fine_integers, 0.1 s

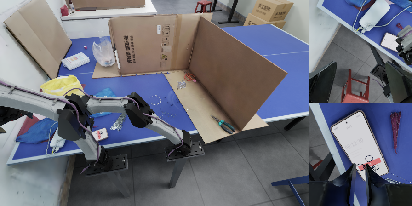R 176 303 75, 9 38 -92, 97 -24 0, 16. L 97 476 330, 45 31 -84, 57 -82 1, 87. Camera -306 14 793, 66 -12 -75, -18 -98 0
17558,30259,7534,-22505,-17550,-4629,1631,9726,47583,33009,-27325,-8574,-8142,8700

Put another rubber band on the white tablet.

17063,29115,4289,-22830,-18309,-3510,1150,9740,47578,33012,-27326,-8570,-8142,8700
